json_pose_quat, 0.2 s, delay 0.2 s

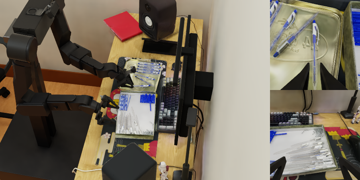R 438 -219 99, 92 2 -38, 3 -100 1, 99. L 464 79 14, 63 14 -76, 22 -98 0, 20. Camera 788 -1496 1726, -13 66 -74, 98 19 0
{"right": {"position": [0.438, -0.219, 0.099], "rotation": [0.004, -0.831, -0.014, -0.556], "gripper": 0.099}, "left": {"position": [0.464, 0.079, 0.014], "rotation": [0.038, -0.932, -0.105, -0.344], "gripper": 0.020}}

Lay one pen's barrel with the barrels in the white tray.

{"right": {"position": [0.439, -0.217, 0.099], "rotation": [0.007, -0.831, -0.030, -0.556], "gripper": 0.059}, "left": {"position": [0.463, 0.079, 0.013], "rotation": [0.038, -0.932, -0.104, -0.344], "gripper": 0.000}}
